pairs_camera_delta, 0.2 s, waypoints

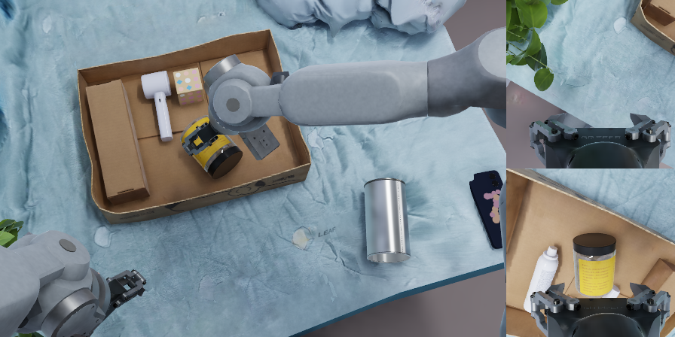R -82 -67 1008, -25 12 96, -76 59 -27, 101. L -215 233 793, 0 39 92, 68 -67 29, 101. Camera 1023, 0 -40 -92

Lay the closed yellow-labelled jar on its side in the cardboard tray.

R: position x=+1 y=-14 z=-29 rotation rx=+0.6 ry=+0.0 rz=-0.4 grip=+1 | L: position x=+0 y=+0 z=+0 rotation rx=-0.1 ry=+0.0 rz=+0.0 grip=+1
